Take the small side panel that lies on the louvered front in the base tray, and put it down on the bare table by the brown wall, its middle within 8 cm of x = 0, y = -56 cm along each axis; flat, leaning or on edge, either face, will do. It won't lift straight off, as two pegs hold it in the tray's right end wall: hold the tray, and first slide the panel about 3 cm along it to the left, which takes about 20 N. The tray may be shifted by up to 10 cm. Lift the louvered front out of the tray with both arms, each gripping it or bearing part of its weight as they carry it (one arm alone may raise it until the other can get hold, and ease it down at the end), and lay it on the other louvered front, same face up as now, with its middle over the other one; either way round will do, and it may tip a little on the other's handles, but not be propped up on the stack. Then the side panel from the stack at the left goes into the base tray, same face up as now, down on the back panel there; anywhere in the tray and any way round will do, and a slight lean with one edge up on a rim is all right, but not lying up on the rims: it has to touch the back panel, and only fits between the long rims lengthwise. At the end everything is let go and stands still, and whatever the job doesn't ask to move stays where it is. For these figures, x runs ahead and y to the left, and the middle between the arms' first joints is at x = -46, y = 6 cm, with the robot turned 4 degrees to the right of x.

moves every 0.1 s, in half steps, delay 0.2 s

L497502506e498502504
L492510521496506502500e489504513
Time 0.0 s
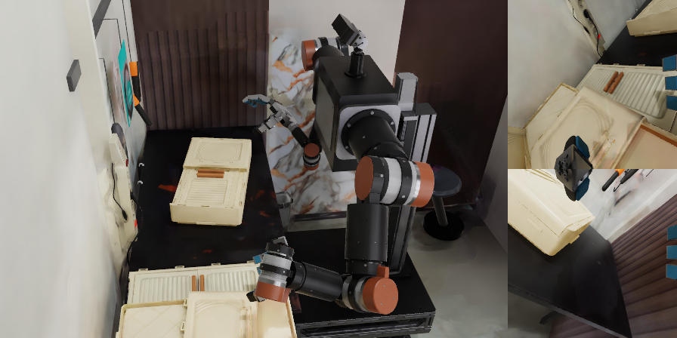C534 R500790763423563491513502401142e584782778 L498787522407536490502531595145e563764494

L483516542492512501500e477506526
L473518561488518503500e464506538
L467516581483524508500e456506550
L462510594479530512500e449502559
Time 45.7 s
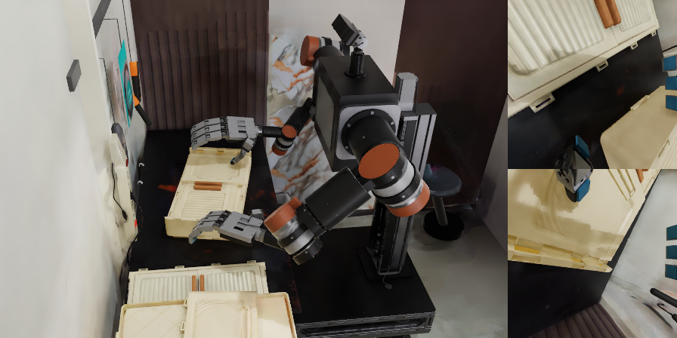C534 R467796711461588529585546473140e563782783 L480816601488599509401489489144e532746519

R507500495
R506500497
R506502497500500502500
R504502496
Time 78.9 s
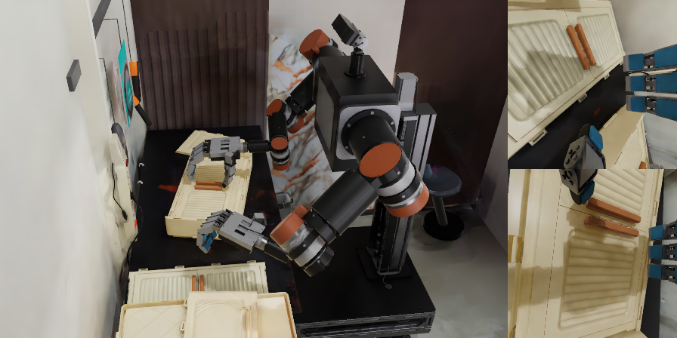C534 R461805678498600501583502445110e525768750 L476799582471594517405472488056e537739502

R500506500e492492497
R500504500
R500504500
R500504500
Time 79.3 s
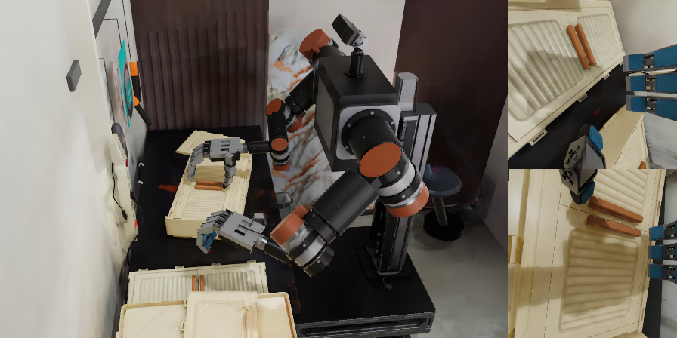C534 R461806678498600501583502445110e524768750 L476799582471594517405472488056e537739502

R500506500
R500506500
R500504500
R500504500
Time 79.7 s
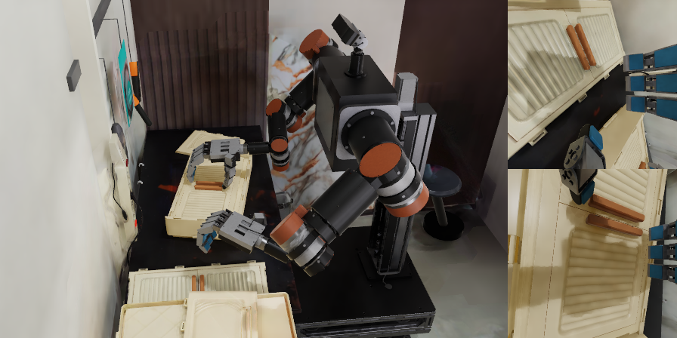C534 R461807678498600501583502445110e524768750 L476799582471594517405472488056e537739502

R500504500
R500504500
R500504498
R500504498
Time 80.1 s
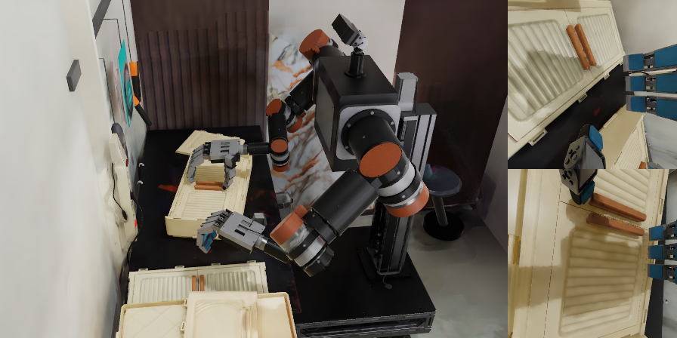C534 R461808678498600501583502445110e524768750 L476799582471594517405472488056e537739502

R500504500
R500504500
R500504500e492494497
R500504500e490492497
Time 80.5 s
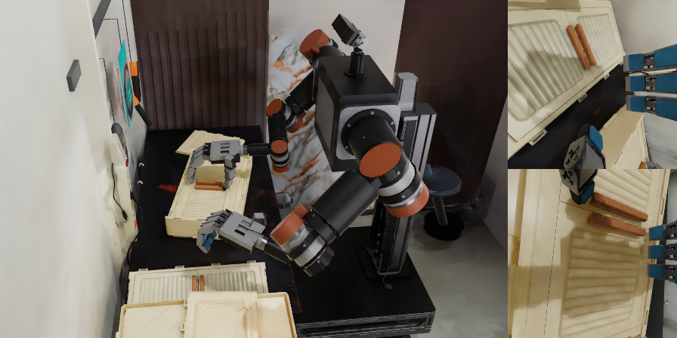C534 R461808678498600501583502445110e524768750 L476799582471594517405472488056e537739502

R500502500
R500504500
R500504500
R500504502
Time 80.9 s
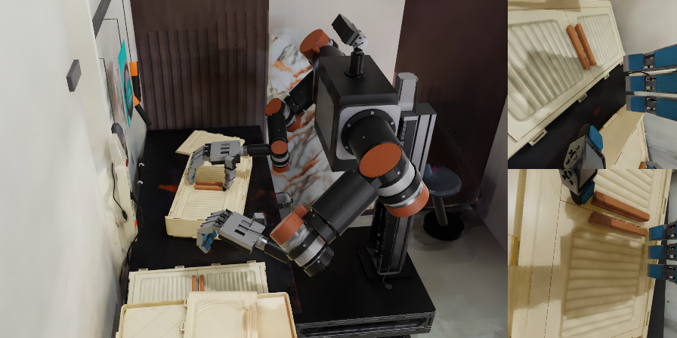C534 R461809678498600501583502445110e524767750 L476799582471594517405472488056e537739502

R500504502
R500504500
R500500500
hold
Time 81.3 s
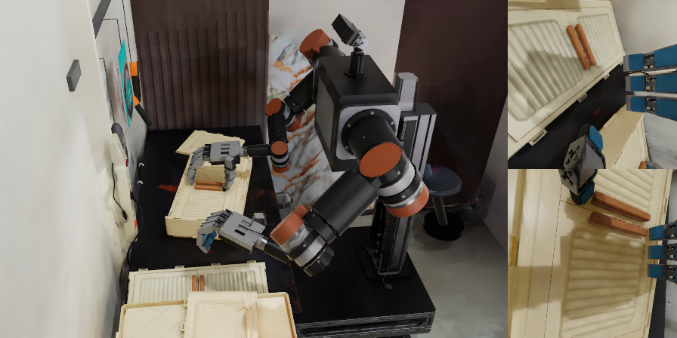C534 R461809678498600501583502445110e524767750 L476799582471594517405472488056e537739502

hold
hold
R500502500500500500471
R500504500500500500471
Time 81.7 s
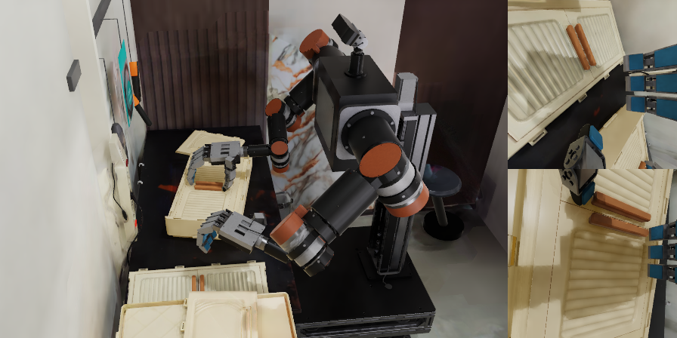C534 R461809678498600501584502445110e524767750 L476799582471594517405472488056e537739502

hold
hold
hold
hold
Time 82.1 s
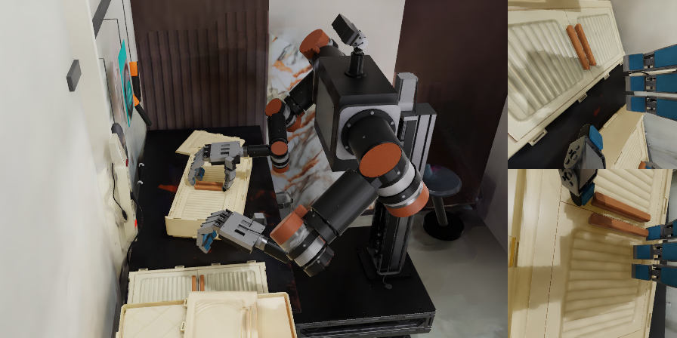C534 R461810678498600500583502445086e524767750 L476799582471594517405472488056e537739502

hold
R500496502
R500492502
R498484500
R498476498
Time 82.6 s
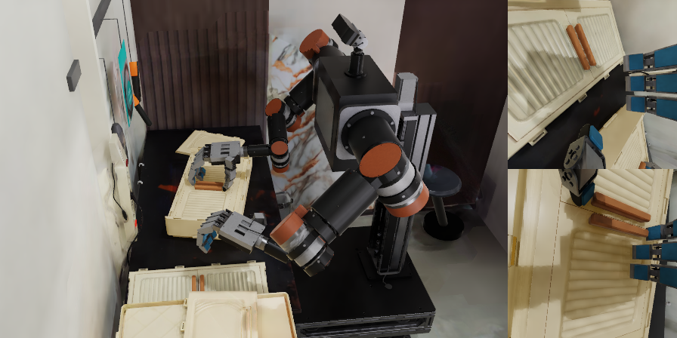C534 R461809678498600501584502445085e523767750 L476799582471594517405472488056e537739502

R500462498
R500454500
R498456500
R498460498
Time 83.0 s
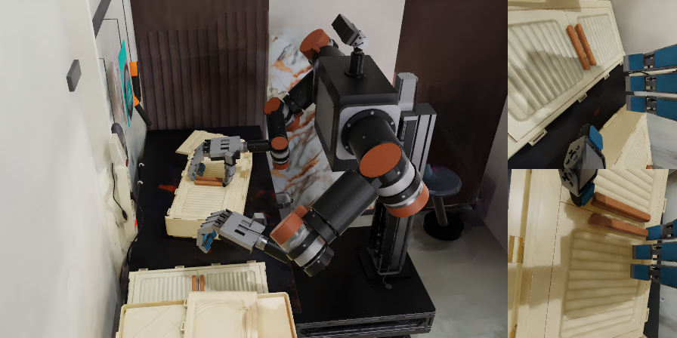C534 R461803678498600502584502445085e522766750 L476799582471594517405472488056e537739502

R498478498
R500494500
hold
hold
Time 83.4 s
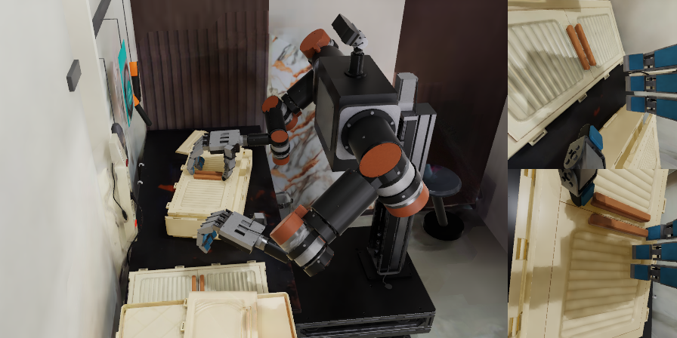C534 R461797678498600501584502445085e520764750 L476799582471594517405472488056e537739502

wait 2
R502500498500494500500
R504500498500488500500
R508500499500482500500
R512500499500476500500
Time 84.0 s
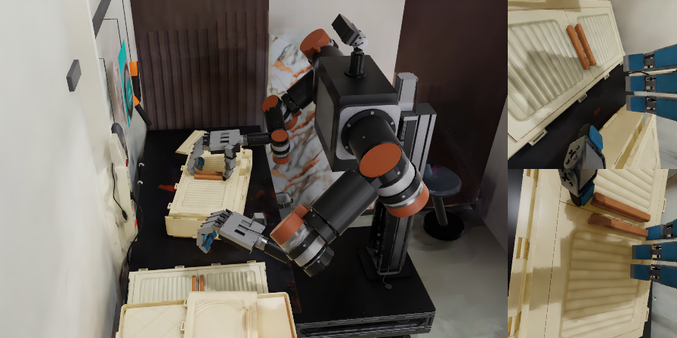C534 R461797678498600501585502448085e520764752 L476799582471594517405472488056e537739502

R512500499500472500500
R512502501500472500500
R512500501500474500500
R510500499500474500500
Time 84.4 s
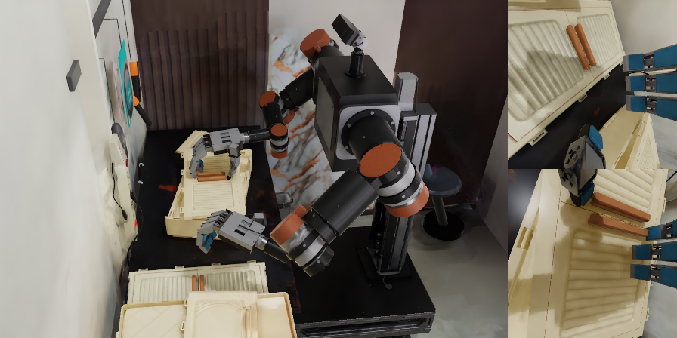C534 R464797677498600500595502468085e517763764 L476799582471594517405472488056e537739502

R510500499502472500500
R510500501502474500500
R508500499500474500500
R508500499500472500500
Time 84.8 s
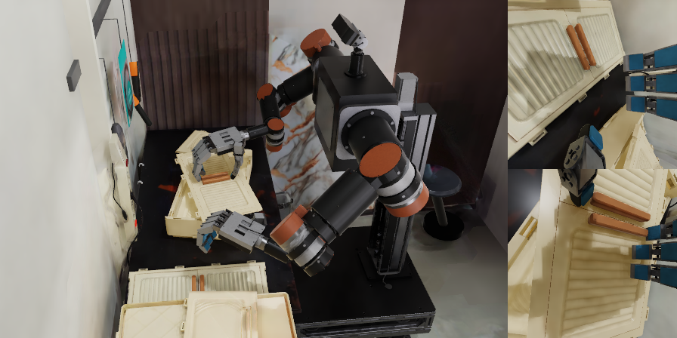C534 R467797676498600500599502485085e514760773 L476799582471594517405472488056e537739502

R508500501502474500500
R508500499502474500500e506492537
R508500497500474500500e510496535
R508502499500474500500
